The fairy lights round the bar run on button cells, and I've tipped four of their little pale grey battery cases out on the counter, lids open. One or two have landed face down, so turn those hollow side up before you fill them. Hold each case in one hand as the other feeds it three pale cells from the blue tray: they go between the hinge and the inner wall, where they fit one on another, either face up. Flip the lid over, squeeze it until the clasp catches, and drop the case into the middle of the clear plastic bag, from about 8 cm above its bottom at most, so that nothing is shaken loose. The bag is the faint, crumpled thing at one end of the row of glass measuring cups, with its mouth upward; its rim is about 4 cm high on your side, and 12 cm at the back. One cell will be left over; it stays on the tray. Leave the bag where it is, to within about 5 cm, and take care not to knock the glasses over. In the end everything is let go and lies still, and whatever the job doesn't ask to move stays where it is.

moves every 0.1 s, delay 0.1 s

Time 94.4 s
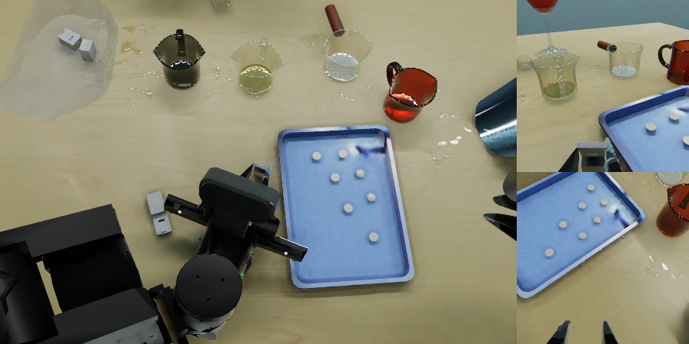C566 R573649308444573540557499582020 L511667328534509593594503465017

L498489502503497496490
L498491502502497497490
L499491502502497497490
L499492502502498497490
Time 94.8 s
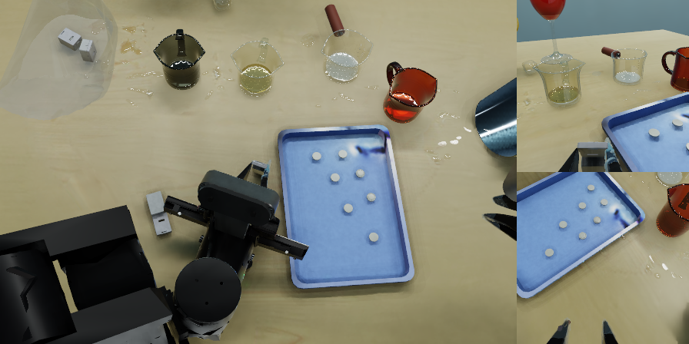C566 R573649308444573540557499582020 L511666328532506594595503468017

L499493501
L500496500
L500498500
L500498500
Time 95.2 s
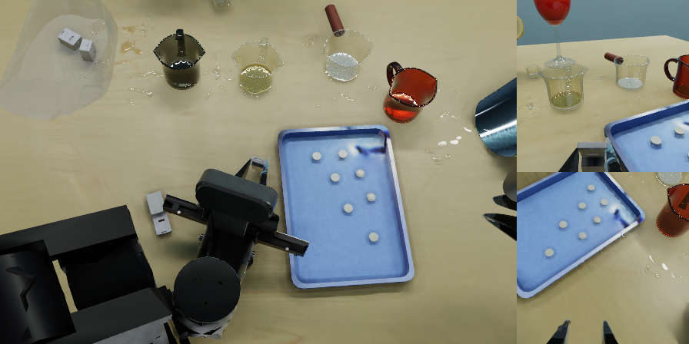C566 R573649308444573540557499582020 L511665329531505595595502469017

hold
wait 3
R493506506 L499505496
R485511512 L497510492
R480515520 L496511488
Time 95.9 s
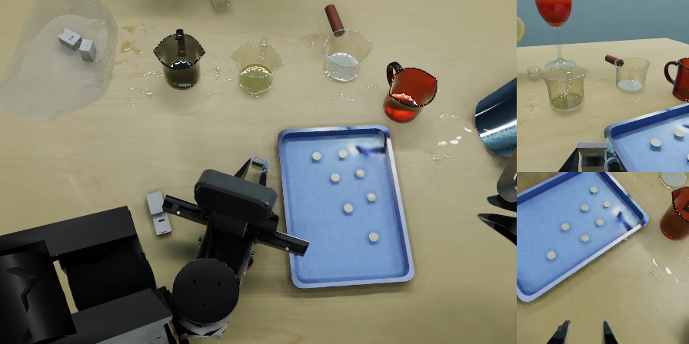C566 R569651309442572538555500583020 L511665327531504595595501469017

R479518524 L495508488
R479519526500503498500 L495504488
R479519527500503498500 L493504483499499501490
R478518528501503499500 L491503478498499501490
